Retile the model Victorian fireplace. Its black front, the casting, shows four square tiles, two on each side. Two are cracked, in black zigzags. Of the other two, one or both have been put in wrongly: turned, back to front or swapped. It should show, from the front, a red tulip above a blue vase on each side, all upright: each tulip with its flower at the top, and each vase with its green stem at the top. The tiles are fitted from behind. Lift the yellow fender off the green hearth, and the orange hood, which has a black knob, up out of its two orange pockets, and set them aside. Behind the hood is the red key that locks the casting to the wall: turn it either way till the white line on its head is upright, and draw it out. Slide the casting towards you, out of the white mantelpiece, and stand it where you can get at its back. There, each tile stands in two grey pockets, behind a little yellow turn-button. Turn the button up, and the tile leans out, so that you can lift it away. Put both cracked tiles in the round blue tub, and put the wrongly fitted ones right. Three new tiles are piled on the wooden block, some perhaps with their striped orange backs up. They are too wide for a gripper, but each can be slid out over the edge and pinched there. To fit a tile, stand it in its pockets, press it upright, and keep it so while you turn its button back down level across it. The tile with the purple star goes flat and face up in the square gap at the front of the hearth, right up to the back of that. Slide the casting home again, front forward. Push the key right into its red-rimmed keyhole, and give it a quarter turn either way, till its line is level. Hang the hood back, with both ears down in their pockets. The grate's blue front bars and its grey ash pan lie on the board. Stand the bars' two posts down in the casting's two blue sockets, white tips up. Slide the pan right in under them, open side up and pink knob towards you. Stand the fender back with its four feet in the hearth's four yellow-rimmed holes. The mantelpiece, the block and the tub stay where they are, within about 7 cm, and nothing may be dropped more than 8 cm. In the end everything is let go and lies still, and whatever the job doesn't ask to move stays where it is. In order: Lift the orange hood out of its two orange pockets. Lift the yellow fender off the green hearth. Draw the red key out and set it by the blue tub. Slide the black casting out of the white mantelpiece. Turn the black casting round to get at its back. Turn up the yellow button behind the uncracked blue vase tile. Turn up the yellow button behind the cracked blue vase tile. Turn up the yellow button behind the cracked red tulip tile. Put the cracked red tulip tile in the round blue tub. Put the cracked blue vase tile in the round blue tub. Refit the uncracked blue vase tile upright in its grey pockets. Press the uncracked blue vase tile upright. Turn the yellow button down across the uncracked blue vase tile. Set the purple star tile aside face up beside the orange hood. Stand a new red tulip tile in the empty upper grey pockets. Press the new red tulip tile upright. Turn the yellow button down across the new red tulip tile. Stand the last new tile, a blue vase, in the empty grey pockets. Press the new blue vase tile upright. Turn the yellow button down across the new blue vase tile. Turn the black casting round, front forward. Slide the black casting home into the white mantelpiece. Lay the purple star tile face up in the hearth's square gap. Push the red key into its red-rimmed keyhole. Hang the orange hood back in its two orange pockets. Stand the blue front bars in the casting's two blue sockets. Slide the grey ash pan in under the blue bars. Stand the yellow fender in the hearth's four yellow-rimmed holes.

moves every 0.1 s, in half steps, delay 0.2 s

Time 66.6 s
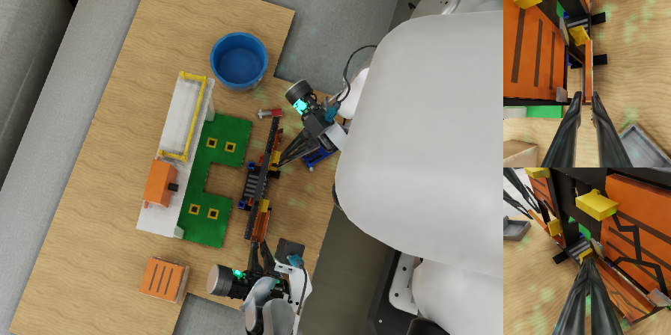C580 R512720292422525443441500581000e573682334 L506722264493566575591536477011e520675195

hold
hold
hold
hold
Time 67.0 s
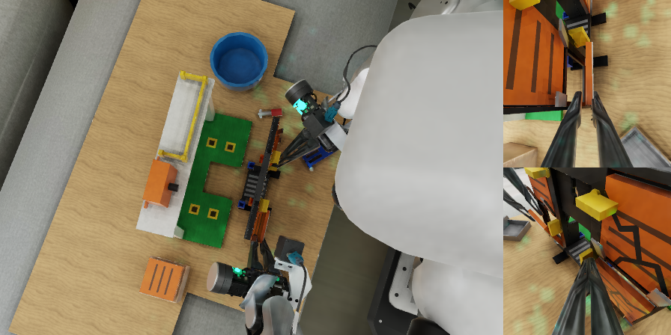C580 R512720292422525443441500581000e573682334 L506723265493566575591536477011e520675196

R507498506
R515494511
R520494516
R520492516
R512484512
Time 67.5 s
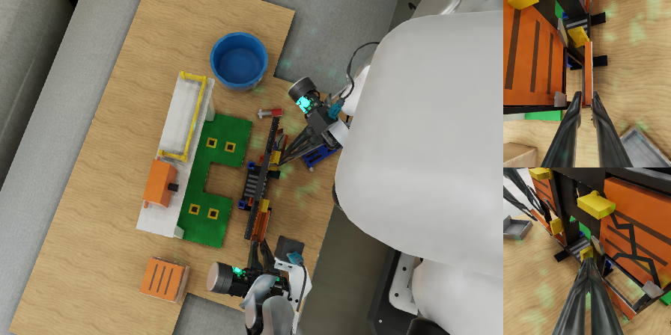C580 R514719293422525443441500581000e574681335 L506723265493566575591536477011e520675196

R504476509
R499474507
R496474506
R493474503
